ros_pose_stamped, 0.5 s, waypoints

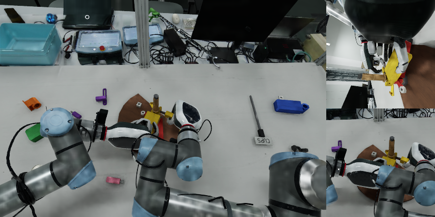R 579 -128 102, 34 62 -71, 86 -50 -2, 23, tips -30 116 187, -30 154 189, -52 159 185, -19 106 114, -62 116 85. L 517 -13 125, 46 -23 -86, 45 89 0, 71, tips -66 -89 183, -64 -177 187, -84 -159 173, -37 -102 119, -79 -117 77. Camera 186 -29 844, 50 -7 -86, -6 -100 5
right_pose: {position: {x: 0.5786, y: -0.1281, z: 0.1016}, orientation: {x: -0.803, y: -0.457, z: -0.326, w: 0.200}}
right_gripper: {position: 0.0234}
right_thumb: {thumb_x: -0.0295, thumb_y: 0.1161, thumb_z: 0.1872}
right_index: {index_x: -0.0301, index_y: 0.1541, index_z: 0.1890}
right_middle: {middle_x: -0.0515, middle_y: 0.1593, middle_z: 0.1850}
right_ring: {ring_x: -0.0186, ring_y: 0.1060, ring_z: 0.1139}
right_little: {little_x: -0.0622, little_y: 0.1161, little_z: 0.0848}
left_pose: {position: {x: 0.5166, y: -0.0131, z: 0.1245}, orientation: {x: 0.224, y: 0.937, z: -0.062, w: 0.260}}
left_gripper: {position: 0.0709}
left_thumb: {thumb_x: -0.0657, thumb_y: -0.0888, thumb_z: 0.1830}
left_index: {index_x: -0.0636, index_y: -0.1770, index_z: 0.1865}
left_middle: {middle_x: -0.0837, middle_y: -0.1590, middle_z: 0.1729}
left_ring: {ring_x: -0.0370, ring_y: -0.1019, ring_z: 0.1191}
left_little: {little_x: -0.0795, little_y: -0.1170, little_z: 0.0769}

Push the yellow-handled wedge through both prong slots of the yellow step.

right_pose: {position: {x: 0.5787, y: -0.1281, z: 0.1017}, orientation: {x: -0.803, y: -0.457, z: -0.326, w: 0.200}}
right_gripper: {position: 0.0000}
right_thumb: {thumb_x: -0.0294, thumb_y: 0.1152, thumb_z: 0.1878}
right_index: {index_x: -0.0301, index_y: 0.1536, index_z: 0.1887}
right_middle: {middle_x: -0.0515, middle_y: 0.1592, middle_z: 0.1849}
right_ring: {ring_x: -0.0185, ring_y: 0.1061, ring_z: 0.1138}
left_pose: {position: {x: 0.5173, y: -0.0126, z: 0.1949}, orientation: {x: 0.224, y: 0.937, z: -0.062, w: 0.259}}
left_gripper: {position: 0.0800}
left_thumb: {thumb_x: -0.0657, thumb_y: -0.0889, thumb_z: 0.1830}
left_index: {index_x: -0.0636, index_y: -0.1769, index_z: 0.1865}
left_ring: {ring_x: -0.0368, ring_y: -0.1020, ring_z: 0.1189}
